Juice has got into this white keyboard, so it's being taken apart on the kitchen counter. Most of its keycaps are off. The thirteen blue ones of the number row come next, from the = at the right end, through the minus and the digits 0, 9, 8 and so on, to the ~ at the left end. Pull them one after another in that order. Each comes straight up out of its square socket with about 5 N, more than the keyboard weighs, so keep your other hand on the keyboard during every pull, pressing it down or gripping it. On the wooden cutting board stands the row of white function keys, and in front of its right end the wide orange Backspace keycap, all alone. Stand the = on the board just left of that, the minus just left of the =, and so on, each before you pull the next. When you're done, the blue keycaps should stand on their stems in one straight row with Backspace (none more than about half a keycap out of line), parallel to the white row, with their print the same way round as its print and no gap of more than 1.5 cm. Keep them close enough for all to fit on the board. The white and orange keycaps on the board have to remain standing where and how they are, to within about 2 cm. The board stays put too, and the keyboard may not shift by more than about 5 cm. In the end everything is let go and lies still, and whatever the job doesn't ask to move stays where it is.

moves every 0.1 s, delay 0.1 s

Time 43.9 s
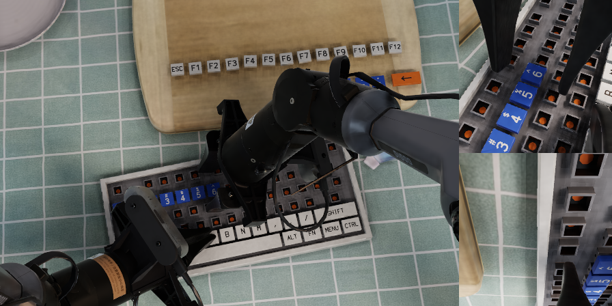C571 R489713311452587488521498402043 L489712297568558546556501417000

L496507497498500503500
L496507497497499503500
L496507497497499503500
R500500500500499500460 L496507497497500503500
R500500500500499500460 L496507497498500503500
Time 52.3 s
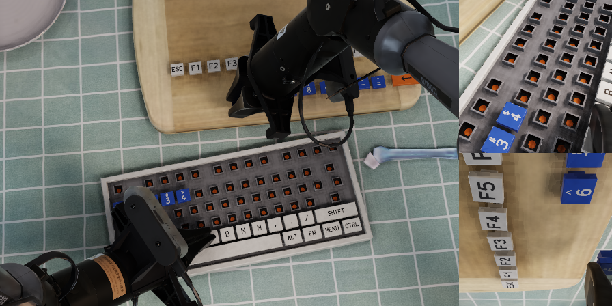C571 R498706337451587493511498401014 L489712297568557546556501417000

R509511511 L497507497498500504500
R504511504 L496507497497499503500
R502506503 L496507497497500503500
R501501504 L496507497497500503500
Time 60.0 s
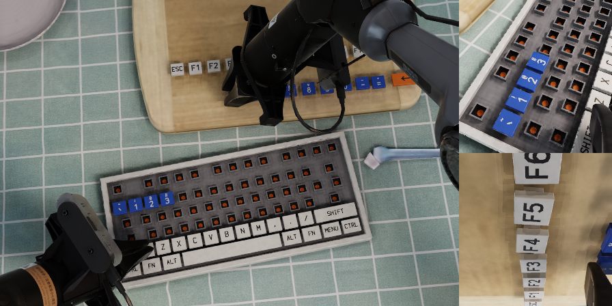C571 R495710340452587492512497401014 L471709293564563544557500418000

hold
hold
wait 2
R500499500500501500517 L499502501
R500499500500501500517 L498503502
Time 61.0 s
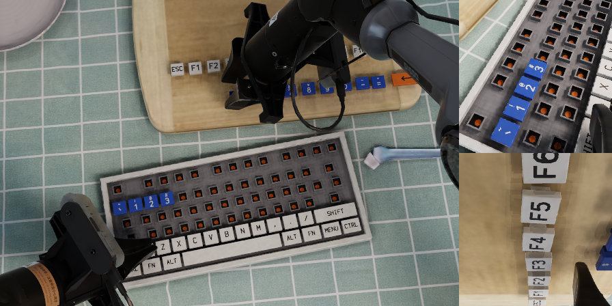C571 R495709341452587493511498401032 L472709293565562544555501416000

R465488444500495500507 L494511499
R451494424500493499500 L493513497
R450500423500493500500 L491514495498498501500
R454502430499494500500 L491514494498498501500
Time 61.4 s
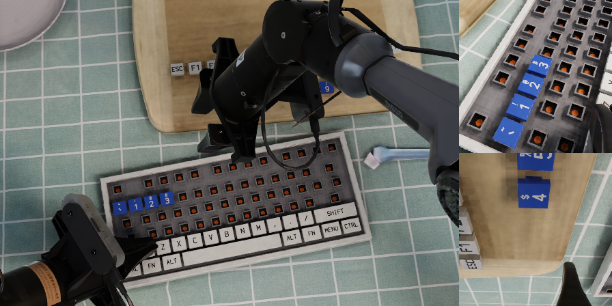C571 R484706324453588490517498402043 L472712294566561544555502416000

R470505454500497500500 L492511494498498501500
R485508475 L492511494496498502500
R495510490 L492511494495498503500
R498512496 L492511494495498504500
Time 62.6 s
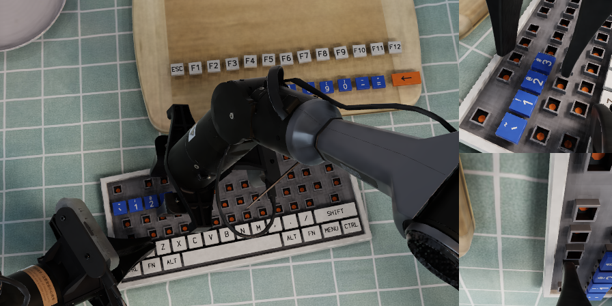C571 R474712309452587489520499402043 L471712295567557547556501417000

R501503495 L495508495496500503500
R500502497 L496508495497500504500
R499501498 L496508495497500503500
L496508495497500503500
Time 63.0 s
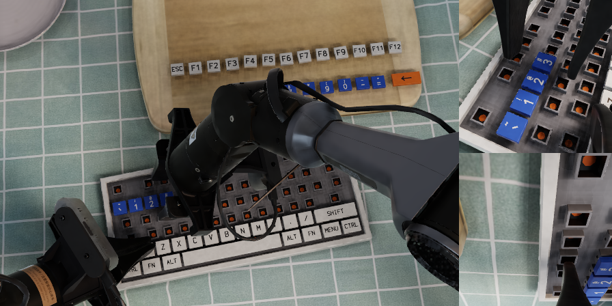C571 R475713308453588489520498402043 L471712295567557547556501417000

L496508495497500503500
L496508495497500504500
L496508495497500504500
R500500500500500500460 L496508495497500503500
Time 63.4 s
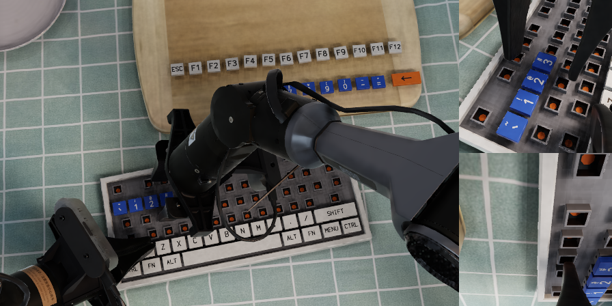C571 R475713308453588488520498402043 L471712295567557547556501417000

R500500500500500501460 L495508495497500504500
R500500500500500501472 L496508495497500504500
R500500500500500500487 L496508495496500504500
R500500500500500500487 L495508495496500504500
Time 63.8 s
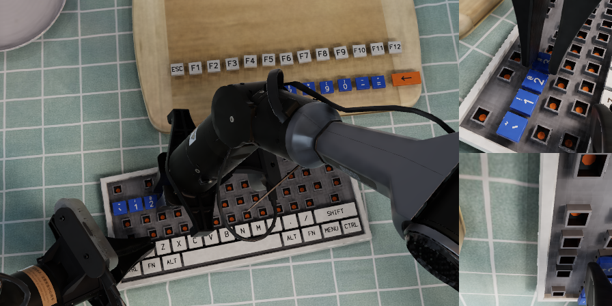C571 R475713308453587488521498402014 L471712295567557547556501417000

R500500500500500500487 L495508495497500504500
R498495502 L496508495497500504500
R496490503 L496508495497500504500
R496483503 L495508495496500503500
R496475503 L495508495496500503500
R504473513500501501490 L496508495497500504500
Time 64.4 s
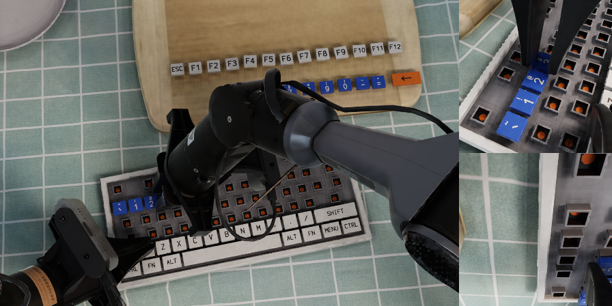C571 R475713308454588488520497402014 L471712295567557547556501418000

R512471523 L496508495497500504500
R524473548501503502490 L496508495496500504500
R536480571502506502490 L496508495497500504500
R540490577502506501490 L495508495497500504500
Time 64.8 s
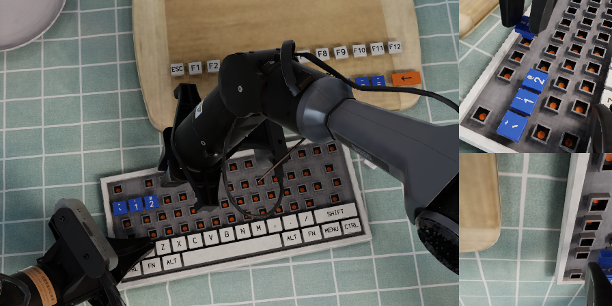C571 R478706317452587489517497402014 L471712295567557547557501418000

R540499572501505499490 L496508495497500504500
R529505548 L496508496497500503500
R519509527 L496508495497500503500
R509511511 L496508495497500504500
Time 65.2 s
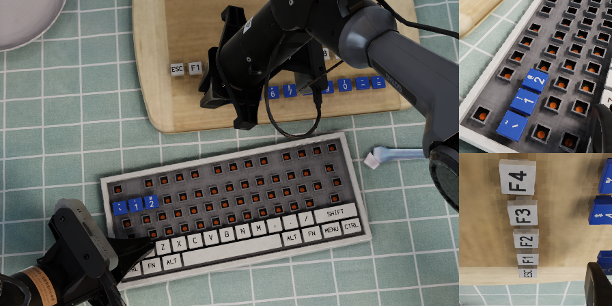C571 R488707339451587494510498400014 L471712295567557547557501418000

R504511504 L496508495496501504500
R501505502 L496508495496500503500
R500500503 L496508495497500504500
R501499503 L496508495497501504500
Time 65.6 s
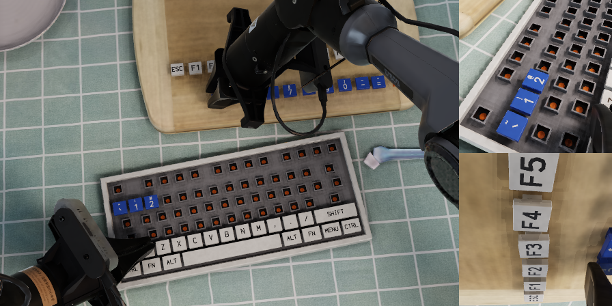C571 R490711340452588492512497401014 L471712295567557547557501418000

R501499503 L496508495497501504500
R500498502 L496508495496500504500
R501498502 L496508495496501503500
R500499503 L496508495497501504500
R500499503 L496508495497501504500
R501499502 L497508495497501504500
R501499501 L496508495496500504500
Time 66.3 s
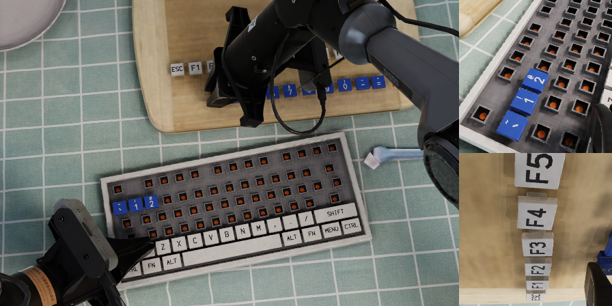C571 R489711340452588492512498401014 L471712295567557547557501418000

L496508495496500504500
L496508496497500504500
L496508496497500504500
L496508496497500504500
R500499500500501500517 L496508495497500504500
R500499500500501500517 L496508496497500504500
R500493500500501500512 L496508496497500503500
R500486500 L496508495497501503500
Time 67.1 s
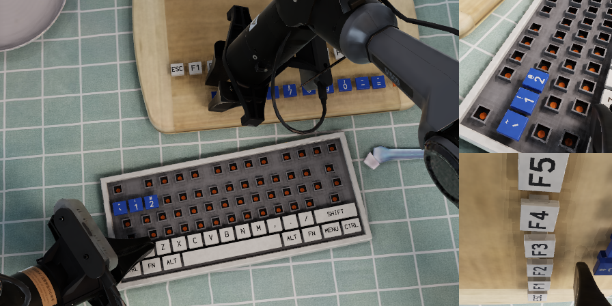C571 R490711340452587493512498401028 L471712295567557547557501418000

R491484485500499500515 L496508496497501504500
R482483471500497500515 L496508495497501504500
R466489444500495500507 L496508495496501504500
R452496423500493500500 L497508495497501504500
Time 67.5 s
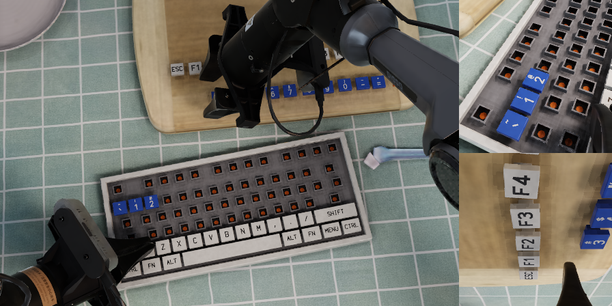C571 R487706336452587492512498401043 L471712295567557547557501418000

R450501422500494500500 L496508495497501504500
R454502430500495500500 L497508495497501504500
R470506454 L496508495496501503500
R485509476 L496508495496501503500
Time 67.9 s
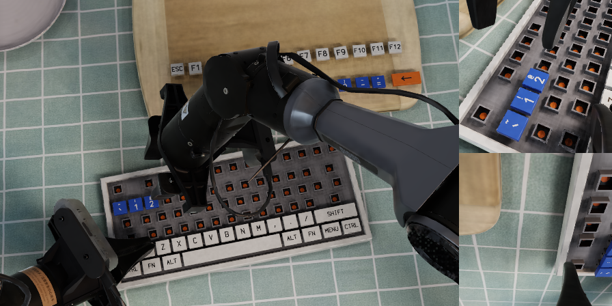C571 R472707311453588487521497402043 L471712295567557547557501418000

R495512491 L497508495497501504500
R499515496 L497508495497501504500
R500516496 L497508495497501504500
R501516496 L496508496497500504500
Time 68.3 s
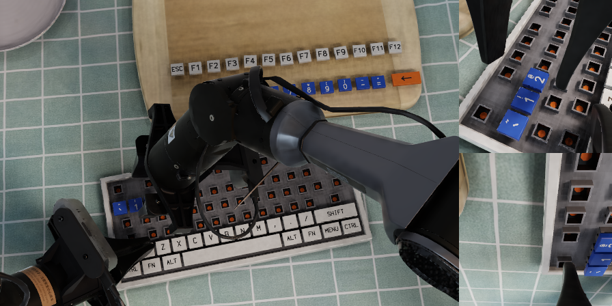C571 R469709308452587489520498402043 L471712295567557547557501418000

R501511496 L496508496497500504500
R501508496 L496508496497500504500
R501506496 L496508496497500504500
R501505496 L496508496497500504500
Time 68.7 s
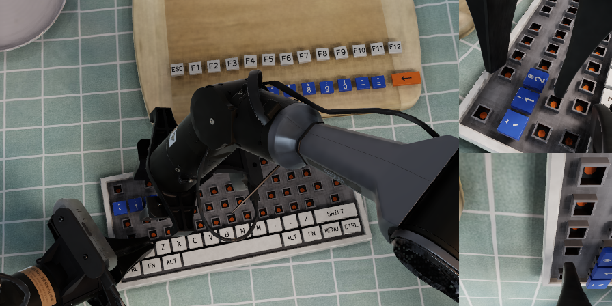C571 R469711308452587489520498402043 L471712295567557547557501418000

R501505495 L496508496497500503500
R501505495 L496508496497500504500
R501504496 L496508496497500504500
R500503497 L497508495497501504500
R499501498 L496508496497500504500
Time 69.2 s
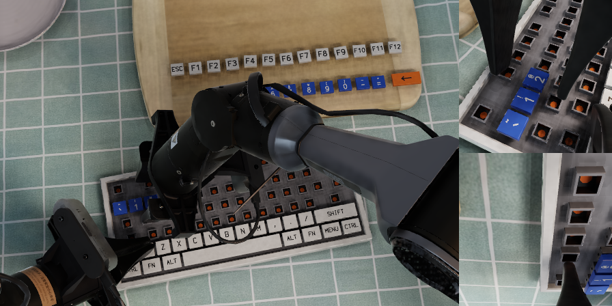C571 R470712308453587489520498402043 L471712295567557547557501418000

L496508496497500503500
L496508496497501503500
L496508496497501504500
L497508495497501504500
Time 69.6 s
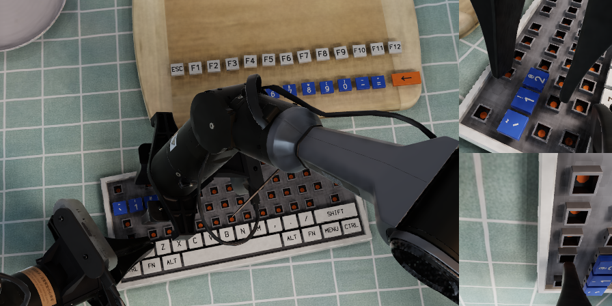C571 R470713307453588488520498402043 L471712295567557547557501418000

R500500500500499500460 L497508495497501504500
R500500500500499500460 L497508495497501504500
R500500500500499500472 L496508496497500504500
R500499501500500500487 L496508496497500504500
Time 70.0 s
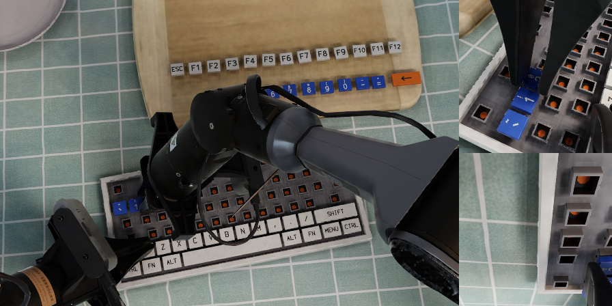C571 R470713307453588488520498402014 L471712295567557547557501418000

R500499501500500500487 L496508496497500504500
R500499501500500500487 L496508496497500504500
R498494502 L496508496497501504500
R496490503 L496508496497501504500
R496482503 L496508496497500504500
R496476503 L497508495497501504500
R504473513 L497508495497501504500
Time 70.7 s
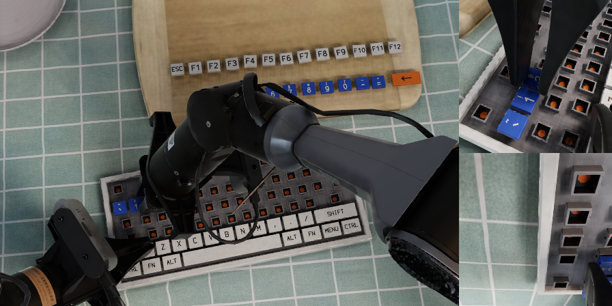C571 R470713307455588487521497402014 L471712295567557547557501418000

R511471523501502502490 L496508496497501504500
R523475548502504503490 L496508496497501504500
R534486569501506501490 L496508496497501504500
R538494575501506500490 L497508495497501504500
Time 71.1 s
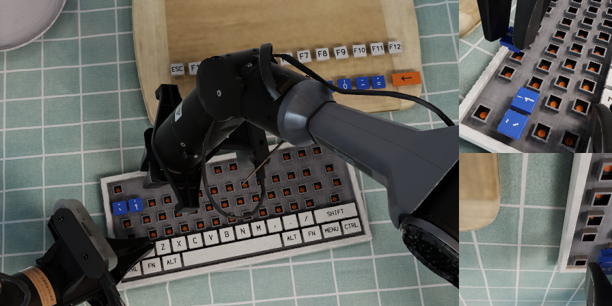C571 R473706316452587489517497402014 L471712295567557547557501418000

R539500571500506499490 L497508495497501504500
R528507546500503499490 L497508495497501504500
R518510527 L496508496497501504500
R509512511 L496508496497501504500
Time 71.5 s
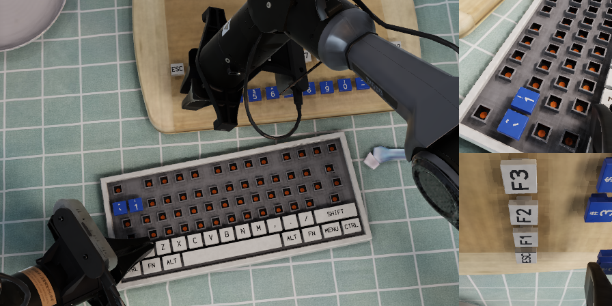C571 R483707338451587493510498401014 L471712295567557547557501418000

R503512503 L496508495497501504500
R500507500 L497508495497501504500
R500502501 L497508495497501504500
L497508495497501504500
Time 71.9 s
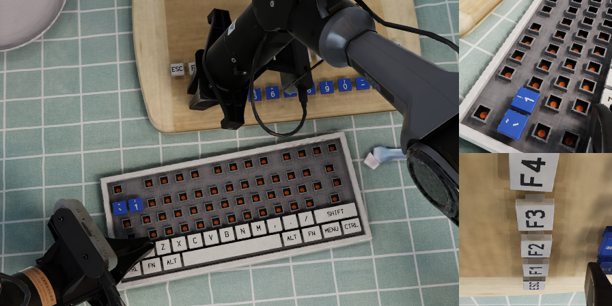C571 R484710339452588492512497401014 L471712295567557547557501418000

L496508496497501504500
L496508496497501504500
L496508496497500504500
L497508495497501504500
L497508495497501504500
L496508496497500504500
L496508496497501504500
L496508496497501504500
L496508496497500504500
L497508495497501504500
R500499501500501500517 L497508495497501504500
R500499501500501500517 L496508496497501504500
R500493500500501500512 L496508496497501504500
R501487500 L496508496497501504500
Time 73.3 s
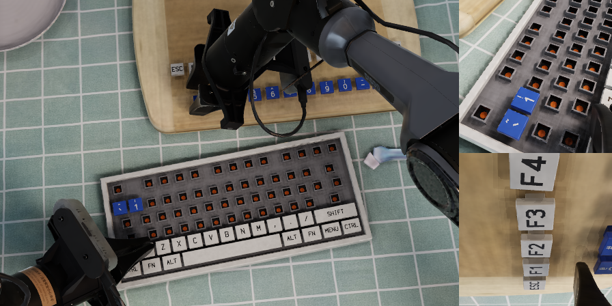C571 R484710339452587492512497401028 L471712295567557547557501418000

R492485486500499500515 L497508495497501504500
R483485471500498500515 L497508495497501504500
R468491444500495499507 L497508495497501504500
R454497423500493499500 L496508496497501504500
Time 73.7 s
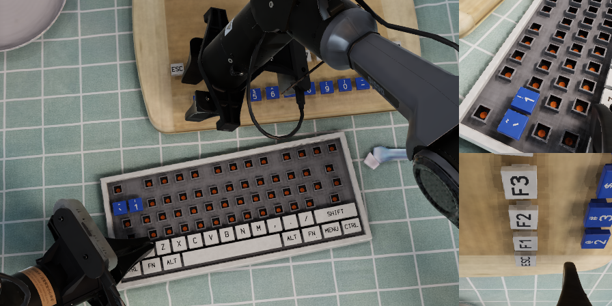C571 R482706335451587492512498401043 L471712295567557547557501418000

R452501422500493499500 L496508496497501504500
R457504429500494499500 L496508496497501504500
R472507454500497500500 L497508495497501504500
R486510476 L497508495497501504500
